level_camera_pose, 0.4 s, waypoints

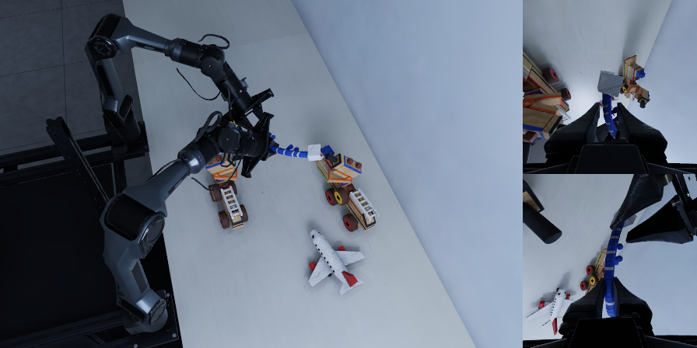R 28 883 676, 57 70 43, 35 -68 64, 15. L -7 902 760, 52 80 -30, 85 -46 26, 30. Camera 1129, 0 83 56, 100 0 0
R507721419557570543535432564015 L498725440552580470585454526030

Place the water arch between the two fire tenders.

R507729405548581533574442534000 L488717438550582471585448499050
